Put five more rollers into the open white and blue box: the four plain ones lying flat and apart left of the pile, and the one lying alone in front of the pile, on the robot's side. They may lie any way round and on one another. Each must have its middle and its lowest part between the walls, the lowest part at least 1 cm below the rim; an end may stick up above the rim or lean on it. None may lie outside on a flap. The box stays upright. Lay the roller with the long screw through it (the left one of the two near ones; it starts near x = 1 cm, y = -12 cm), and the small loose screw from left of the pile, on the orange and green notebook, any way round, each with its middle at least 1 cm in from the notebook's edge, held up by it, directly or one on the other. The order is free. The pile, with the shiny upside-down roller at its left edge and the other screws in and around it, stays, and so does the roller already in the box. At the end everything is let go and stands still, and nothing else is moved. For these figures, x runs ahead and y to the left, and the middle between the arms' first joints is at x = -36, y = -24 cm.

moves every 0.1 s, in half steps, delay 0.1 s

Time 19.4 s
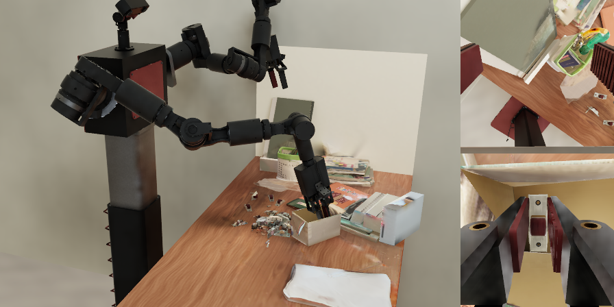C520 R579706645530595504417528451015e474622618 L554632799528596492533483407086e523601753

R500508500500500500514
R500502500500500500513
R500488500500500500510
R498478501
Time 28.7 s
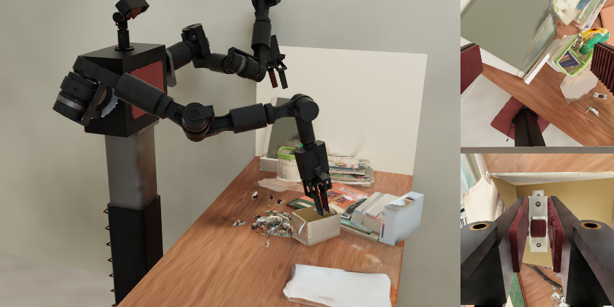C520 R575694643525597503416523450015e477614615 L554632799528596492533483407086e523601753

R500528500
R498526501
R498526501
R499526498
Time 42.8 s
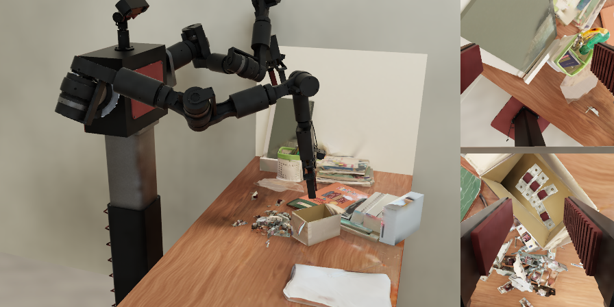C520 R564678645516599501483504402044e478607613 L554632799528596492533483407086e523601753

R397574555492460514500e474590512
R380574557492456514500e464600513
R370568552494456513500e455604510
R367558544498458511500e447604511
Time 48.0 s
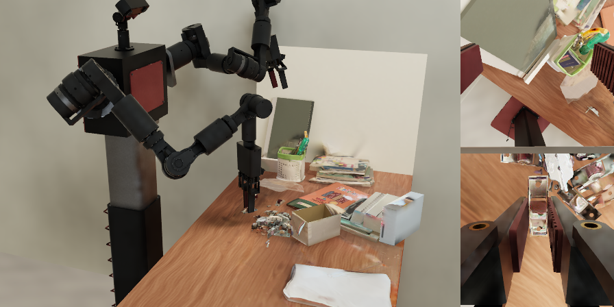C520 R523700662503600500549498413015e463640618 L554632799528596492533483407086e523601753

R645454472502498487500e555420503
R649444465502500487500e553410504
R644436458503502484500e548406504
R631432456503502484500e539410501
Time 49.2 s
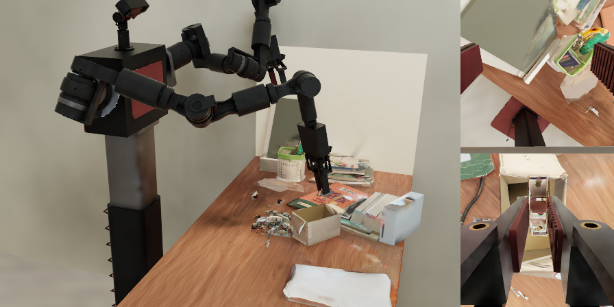C520 R575676646523597503549491413015e480606620 L554632799528596492533483407086e523601753

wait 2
R500512500
R500522500
R498528501
R498528501
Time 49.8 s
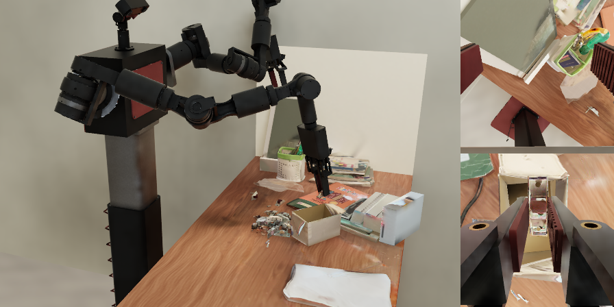C520 R576678646524597503549491413015e479607620 L554632799528596492533483407086e523601753

R500528500
R500526500
R500526500
R500526500
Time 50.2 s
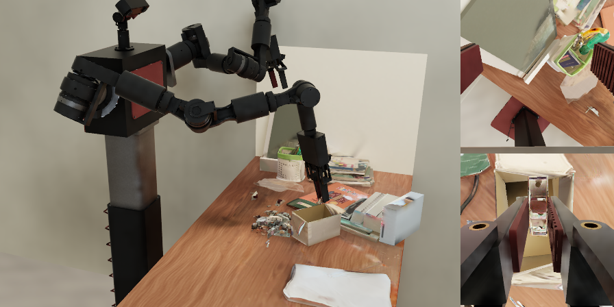C520 R576684646524597503549491413015e479610620 L554632799528596492533483407086e523601753

R498528501
R498528501
R500528500
R500526500
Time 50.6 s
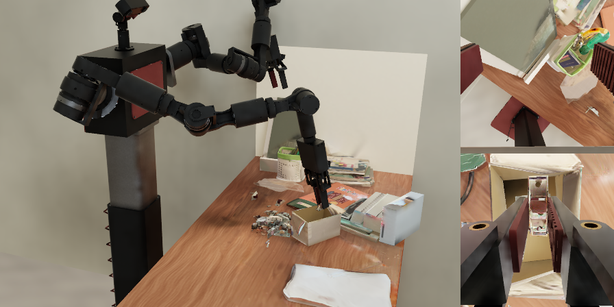C520 R576689646524597503549491413015e478612620 L554632799528596492533483407086e523601753

R498526501
R500528500
R499528498
R498526501
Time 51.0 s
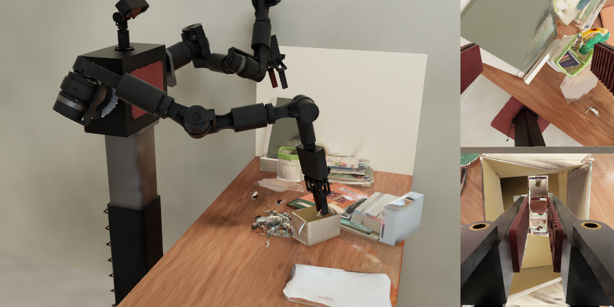C520 R576695646524597503549491413015e478614621 L554632799528596492533483407086e523601753

R498526501
R500528500
R500528500
R498526501
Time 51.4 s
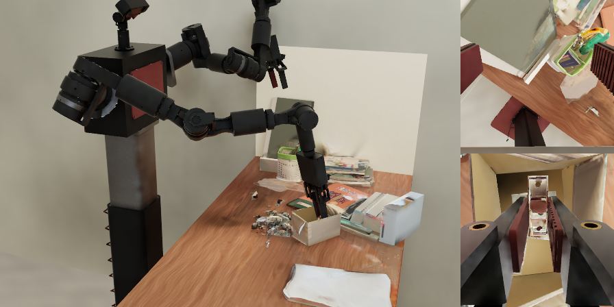C520 R576701646524597503549491413015e477616621 L554632799528596492533483407086e523601753

R498522501
R500516500
R500508500500500500514
R500502500500500500513
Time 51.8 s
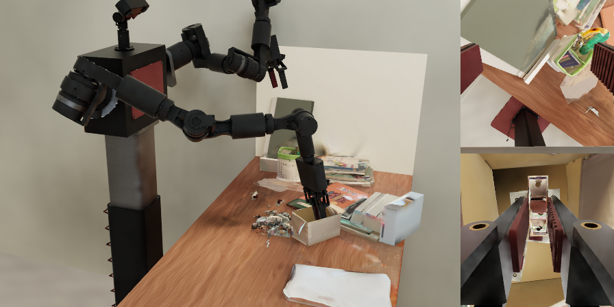C520 R575705646524597503549491413016e477617622 L554632799528596492533483407086e523601753

R500490500500500500510
R500480500
R500474500
R500472500
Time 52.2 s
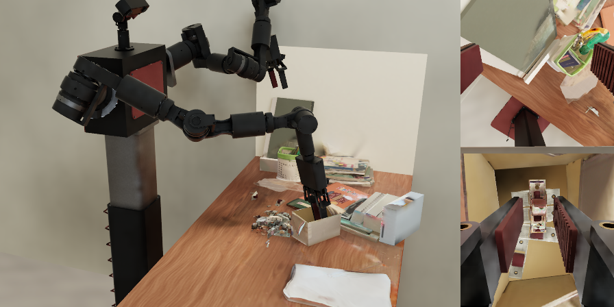C520 R575702646523597503549491413026e477616622 L554632799528596492533483407086e523601753

R502474499
R502474499
R500474500
R501474502
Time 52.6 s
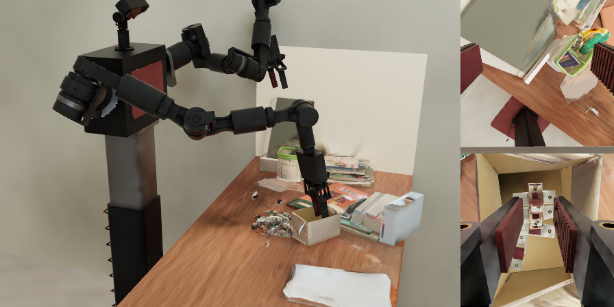C520 R575696646523597503549490413026e477614621 L554632799528596492533483407086e523601753

R501474502
R502472499
R502472499
R500474500
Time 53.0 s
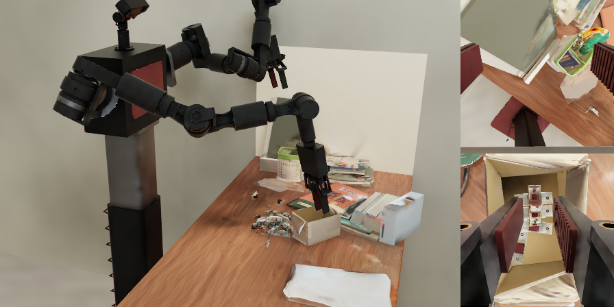C520 R575691646523597502549490414026e478613620 L554632799528596492533483407086e523601753

R500474500502500499520
R500474500501500497520
R502474499499502498514
R502474499
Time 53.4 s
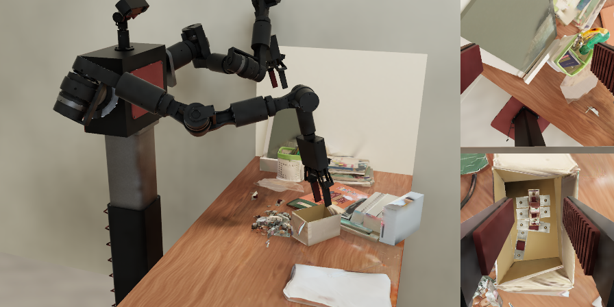C520 R576685647525597503549490413044e478611619 L554632799528596492533483407086e523601753

R500484500
R500496500
hold
hold
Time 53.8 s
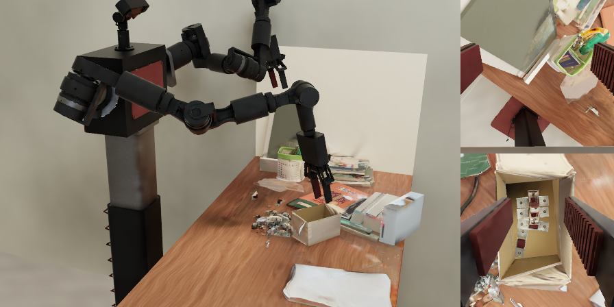C520 R576683647525597503549490413044e478611621 L554632799528596492533483407086e523601753

R488514538501492502500e500502517
R460546634502472506500e495512557
R420578734503450508500e487522603
R385586779503440508500e474526622
R372572756503444508500e470520615
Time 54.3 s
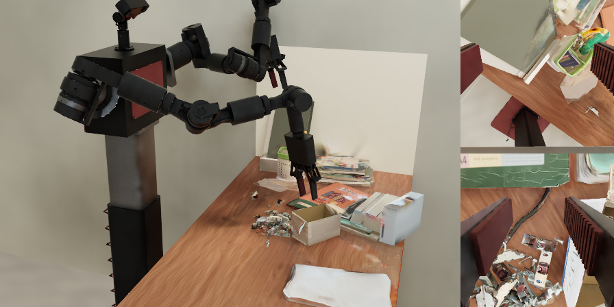C520 R565695679519598509569493428044e477613632 L554632799528596492533483407086e523601753

R404544669502462506500e476510579
R458516571501486502500e489504534
R490502514
hold
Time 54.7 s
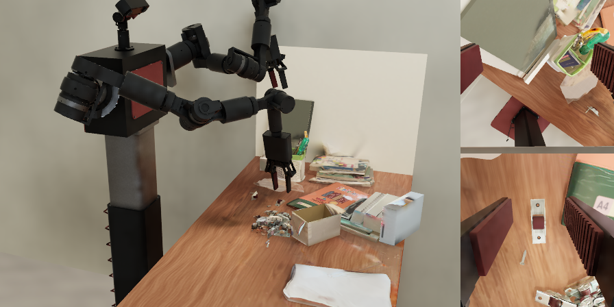C520 R549702708514598514583496445044e473616647 L554632799528596492533483407086e523601753

hold
hold
R500508500500498500495
R499516498500498500495
R497520497500498500495
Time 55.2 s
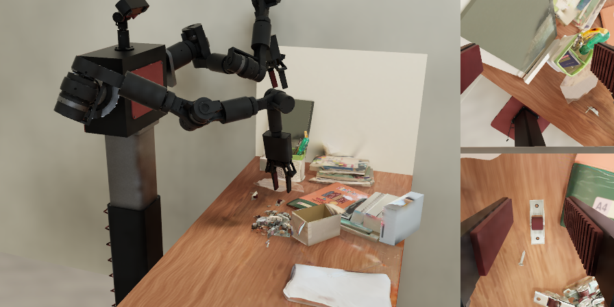C520 R549703708514598514584496446042e473616647 L554632799528596492533483407086e523601753

R497522497500498500490
R499522498500500500495
R499520498500500500490
R497522499498498501494
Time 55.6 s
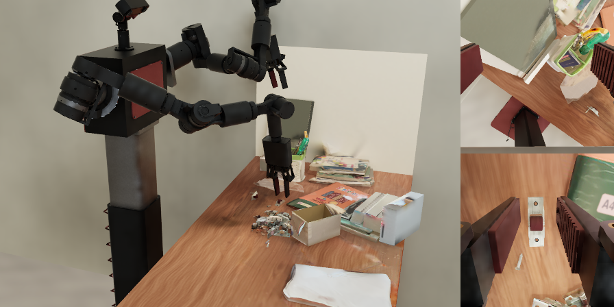C520 R549707707514598514584496446031e472618646 L554632799528596492533483407086e523601753

R500522500498500501495e501492504
R500518500
R500514500
R498512501
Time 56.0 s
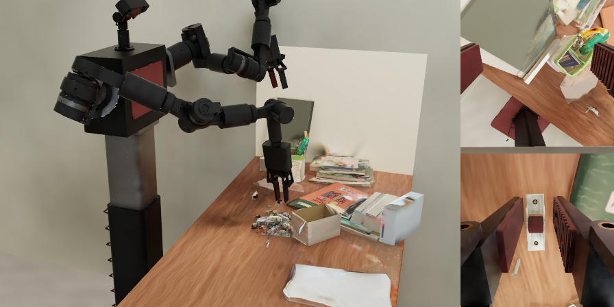C520 R549712707514598513584496446025e472617647 L554632799528596492533483407086e523601753

R498508501
R500504500500498500495
R500502500500498500495
R500500500500500500490
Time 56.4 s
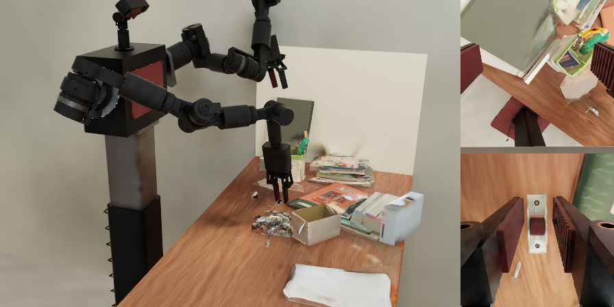C520 R549713707513598514585496447022e472617647 L554632799528596492533483407086e523601753

R502500499500500500490
R500500500500500500491
R500500500500500500492
R500500500500500500495
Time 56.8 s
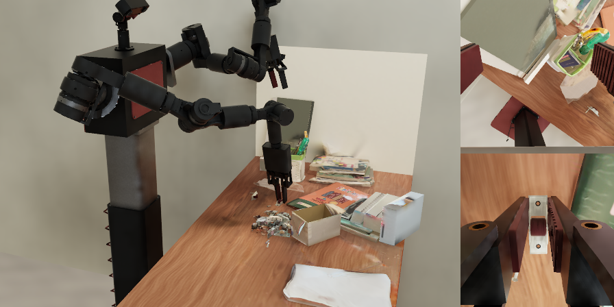C520 R549713707514598514585496447015e472617647 L554632799528596492533483407086e523601753

R500500500500500500495
R500488500500500500505
R500476500
R500472500
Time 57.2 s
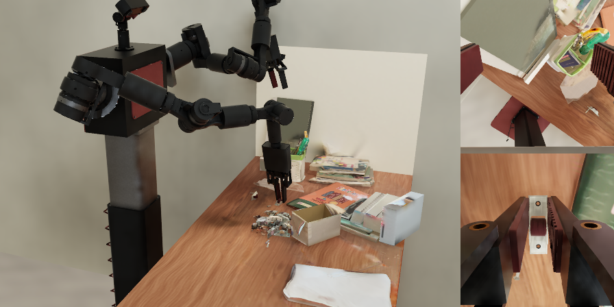C520 R549712707513598514585496447015e472617647 L554632799528596492533483407086e523601753

R502472499
R502472499
R500472500
R501472502
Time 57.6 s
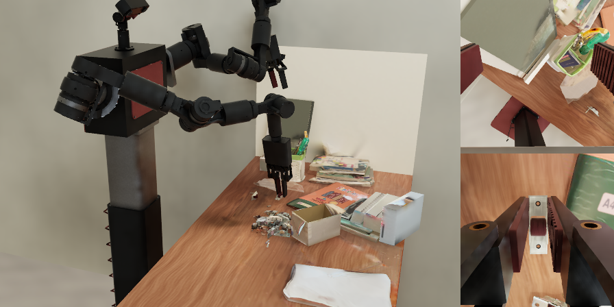C520 R549705707513598514585496447015e473616646 L554632799528596492533483407086e523601753

R501470502
R500482500e507488489
R502496499e505492492
hold
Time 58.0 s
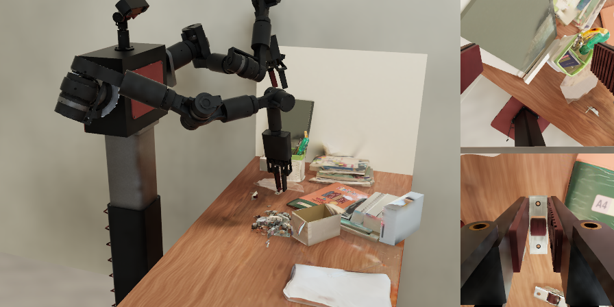C520 R549701708513598514585496447015e474614645 L554632799528596492533483407086e523601753

hold
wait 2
R519490465500508500500e505500483
R566464378499530498500e516492445
R609436279497552497500e526482408
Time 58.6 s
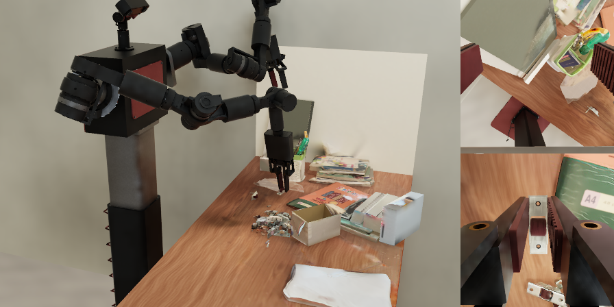C520 R553699701515598513581496442015e475613641 L554632799528596492533483407086e523601753

R615416221495560498500e524472391
R589412231496558495500e517470396
R550436316499540496500e508482423
R518474421499516498500e503492467
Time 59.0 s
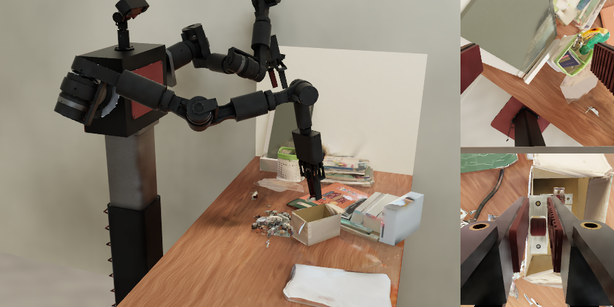C520 R572683650520598503552492415015e479609623 L554632799528596492533483407086e523601753

R505494483
hold
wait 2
R499512503
R498522501
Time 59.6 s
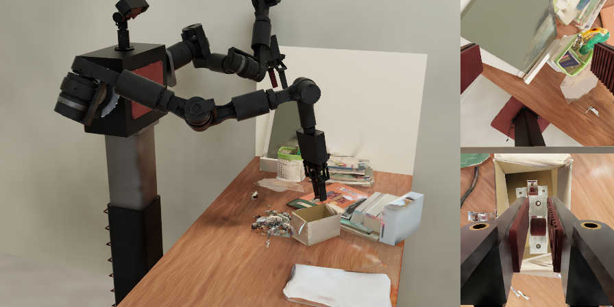C520 R573682645521598502549491413015e479608619 L554632799528596492533483407086e523601753

R500526500
R500526500
R498526501
R500524500
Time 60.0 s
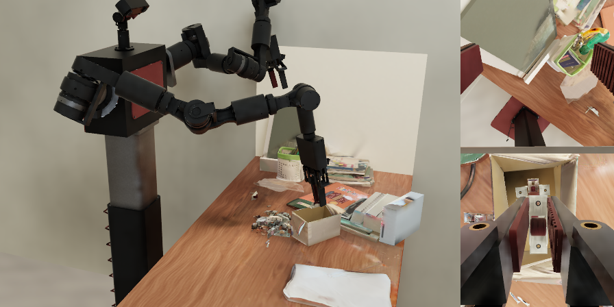C520 R573687645521598502548492413015e479610619 L554632799528596492533483407086e523601753

R500524500
R500526500
R500526500
R498526501
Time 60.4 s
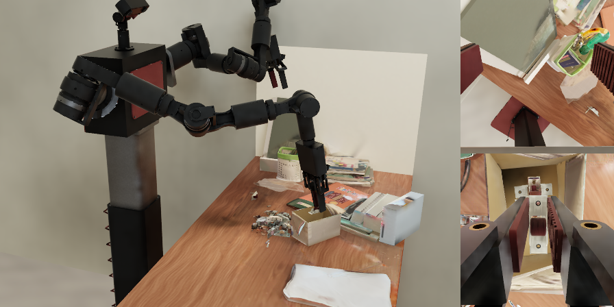C520 R573692645521598502548492413015e478612620 L554632799528596492533483407086e523601753

R498526501
R499526498
R499524498
R500526500
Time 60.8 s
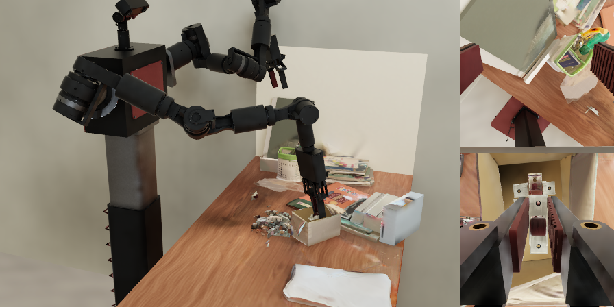C520 R573697645521598502548492413015e477614620 L554632799528596492533483407086e523601753

R500526500
R498526501
R498522501
R500516500
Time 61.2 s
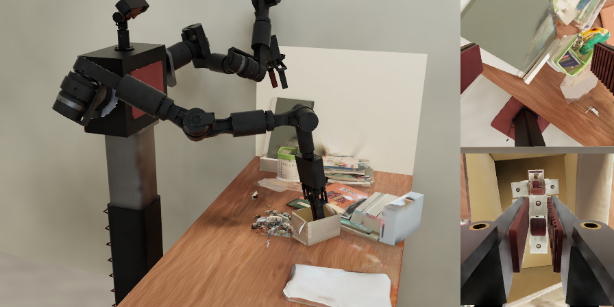C520 R573702645521598502548492413015e477616621 L554632799528596492533483407086e523601753

R500508500500498500514
R500502500500498500513
R499488498500500500510
R497478497
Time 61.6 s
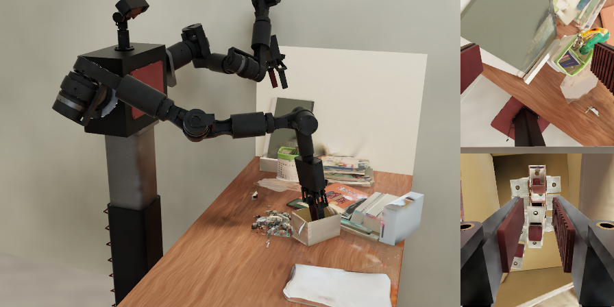C520 R573704645521598502549492413025e477616621 L554632799528596492533483407086e523601753

R497474497
R497472497
R497474497
R499472498
